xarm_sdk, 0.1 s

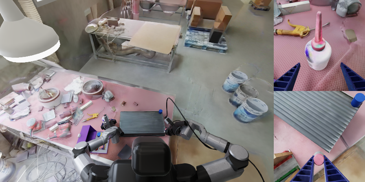R 385 -236 216, 42 32 -85, 60 -80 0, 20. L 534 306 93, 74 41 -53, 49 -87 1, 84. Camera -73 43 1234, 66 -3 -75, -2 -100 2
right.set_servo_cartesian([385.1, -235.7, 215.8, -179.7, -32.1, 36.9])
right.set_gripper_position(161)
left.set_servo_cartesian([534.3, 305.7, 92.8, 179.2, -58.2, 30.1])
left.set_gripper_position(686)

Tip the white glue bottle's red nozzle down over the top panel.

right.set_servo_cartesian([385.0, -235.5, 215.8, -179.7, -32.1, 37.0])
right.set_gripper_position(45)
left.set_servo_cartesian([538.6, 311.1, 92.0, 179.3, -59.3, 31.4])
left.set_gripper_position(692)
